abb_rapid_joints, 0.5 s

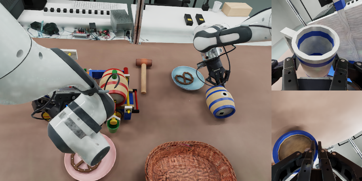R joints 19 47 -1 -81 -10 82 22, 489 -413 79, -63 -42 -65, 18 -90 41, 7. L joints -43 3 -18 -161 79 95 -135, 352 427 190, 76 63 -16, 49 -72 -49, 56. Camera -107 182 745, 65 -14 -75, -9 -99 10
T_ROB_R: MoveAbsJ [19.0,47.2,-1.0,-81.4,-10.0,81.6,21.7], vmax, fine, tool0;
T_ROB_R: g_MoveTo 7.4;
T_ROB_L: MoveAbsJ [-43.1,3.3,-18.0,-161.1,78.6,95.4,-135.3], vmax, fine, tool0;
T_ROB_L: g_MoveTo 55.8;

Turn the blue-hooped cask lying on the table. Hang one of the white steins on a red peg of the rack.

T_ROB_R: MoveAbsJ [18.7,46.7,-1.0,-81.8,-10.7,81.4,21.3], vmax, fine, tool0;
T_ROB_R: g_MoveTo 0.0;
T_ROB_L: MoveAbsJ [-43.1,3.3,-18.0,-161.1,78.6,95.4,-135.2], vmax, fine, tool0;
T_ROB_L: g_MoveTo 15.7;
